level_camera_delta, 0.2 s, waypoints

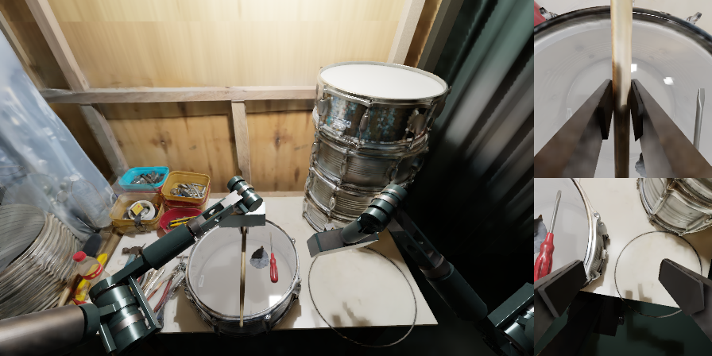R 176 591 395, -8 92 39, 97 -1 22, 78. L -81 665 524, 0 97 25, 100 -1 5, 15. Base. Camera 834, 0 63 78, 100 0 0

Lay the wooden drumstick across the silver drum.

R500500500500500500501 L493503503501499501514 B500500500
